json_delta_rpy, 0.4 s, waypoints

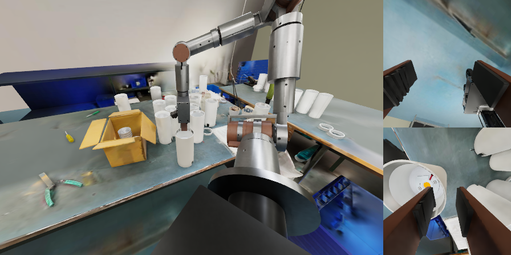R 421 -431 189, 1 0 -100, 64 -77 1, 26. L 579 454 -47, 2 1 -100, 0 -100 -1, 72. Base. Head -54 34. Camera 116 -59 514, 48 -67 -57, -82 -58 0

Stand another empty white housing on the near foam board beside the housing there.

{"right": {"position": {"x": 0.4, "y": 0.0, "z": -15.1}, "grip": 0.35}, "left": {"position": {"x": 0.1, "y": 0.1, "z": 0.0}}, "head": {"pan": 0.1, "tilt": 0.0}}
